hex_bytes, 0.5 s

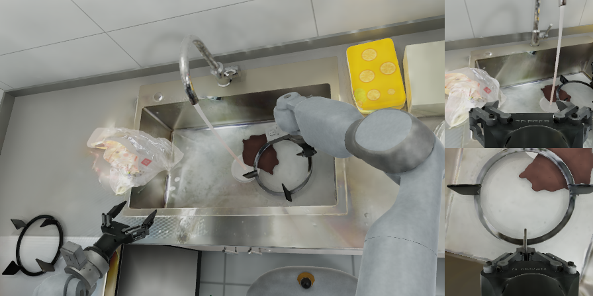R -112 1107 375, 0 100 -1, -20 1 98, 4. L -545 838 190, 25 57 78, 95 0 -30, 102. Camera 1169, -33 88 34, 94 35 0

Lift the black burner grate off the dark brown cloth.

7FA7FB7FE800800800FFF800800800800800800000
